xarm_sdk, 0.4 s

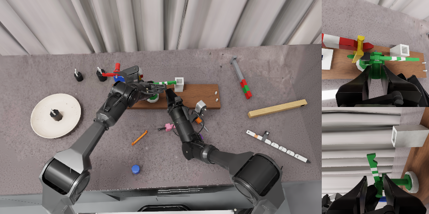R 426 -34 118, 95 32 2, 1 3 -100, 28. L 440 36 123, 53 -29 -80, 0 -94 35, 16. Camera 2 9 852, 45 -1 -89, -3 -100 0
right.set_servo_cartesian([426.3, -34.0, 117.8, -88.9, 1.3, -71.5])
right.set_gripper_position(237)
left.set_servo_cartesian([440.2, 35.8, 122.7, 156.5, -29.8, 12.1])
left.set_gripper_position(137)

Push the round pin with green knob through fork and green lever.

right.set_gripper_position(241)
left.set_servo_cartesian([442.8, 38.1, 123.1, 156.3, -30.2, 12.0])
left.set_gripper_position(240)
